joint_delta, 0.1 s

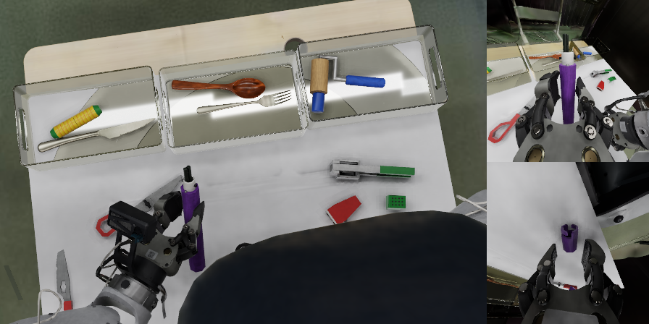R joints -46 -73 -15 -100 132 -41 -73, 121 -1 26, 0 0 -100, -84 54 0, 49. L joints 48 -32 20 -112 18 25 45, 279 105 186, 76 -59 -27, -52 -80 30, 29. Camera 187 34 1117, 16 -2 -99, -15 -99 0

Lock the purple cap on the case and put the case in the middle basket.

R501496493512507501512501 L500500500500500500500471
